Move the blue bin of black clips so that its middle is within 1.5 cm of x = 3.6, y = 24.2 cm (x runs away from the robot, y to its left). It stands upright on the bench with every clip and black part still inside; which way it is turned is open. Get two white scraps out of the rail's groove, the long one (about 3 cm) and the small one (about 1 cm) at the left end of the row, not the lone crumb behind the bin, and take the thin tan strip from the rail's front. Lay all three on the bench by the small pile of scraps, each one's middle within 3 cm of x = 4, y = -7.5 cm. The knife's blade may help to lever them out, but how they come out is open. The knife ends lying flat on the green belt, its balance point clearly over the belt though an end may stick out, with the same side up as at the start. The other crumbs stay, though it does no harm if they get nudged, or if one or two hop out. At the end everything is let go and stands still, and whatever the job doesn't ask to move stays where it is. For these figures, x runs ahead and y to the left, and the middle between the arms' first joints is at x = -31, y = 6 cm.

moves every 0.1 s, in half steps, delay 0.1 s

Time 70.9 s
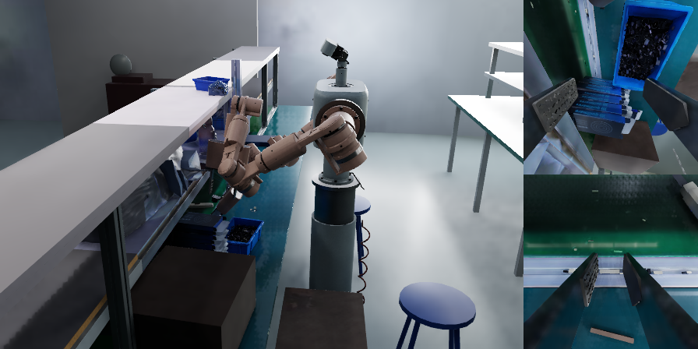C521 R442721700435576509515500599030e528670753 L460673653484598487597513482082e472632607

R500504500
hold
R500504500
hold
R500502500
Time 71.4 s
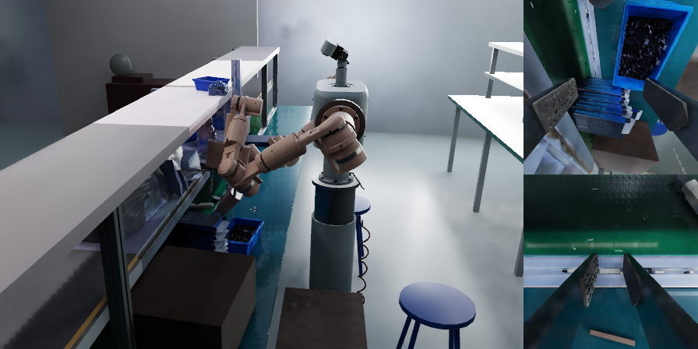C521 R442722700435576509515500599030e528670753 L460673653484598487597513482082e472632607

R500502500
R500504500
hold
R500504500
R502504501
R500500500
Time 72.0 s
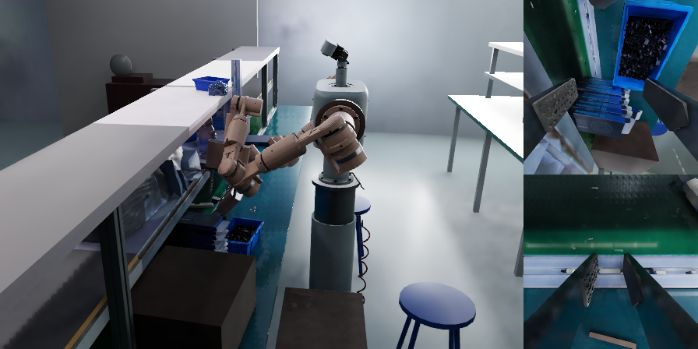C521 R442722700435576510515500599030e528670753 L460673653484598487597513482082e472632607

hold
hold
hold
R502500501500500500493
R502500501500500500493
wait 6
R500500500500500500495
R498498499500500500508
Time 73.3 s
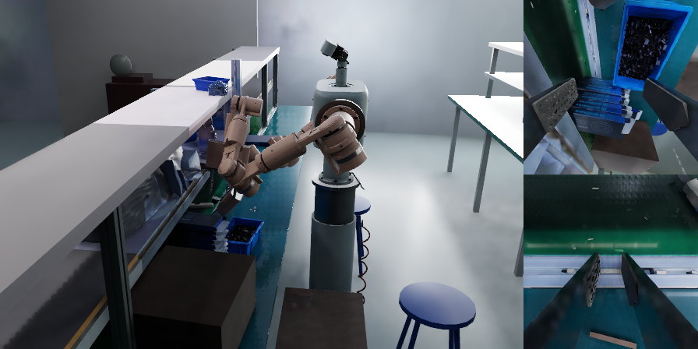C521 R442722699435575509515500599026e528670753 L460673653484598487597513482082e472632607

R498494499
R498492499
R500492500
R500490500
R500482500
